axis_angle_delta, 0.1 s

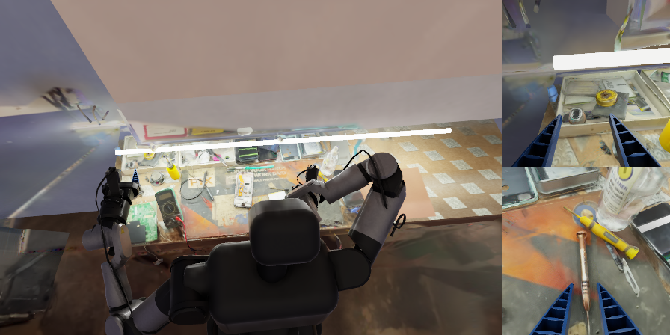R 342 -212 17, 54 -31 -78, -34 -93 13, 27. L 434 476 130, 96 -1 -27, -3 -100 -5, 52. Camera -122 40 1145, 46 -2 -89, -9 -100 -2

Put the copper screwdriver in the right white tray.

right position: -0.3 0.0 -0.6; rotation: -0.43 0.89 -0.12 0.3; gripper: 0.0
left position: 0.0 0.0 0.0; rotation: 0.38 0.77 0.50 0.1; gripper: 5.2
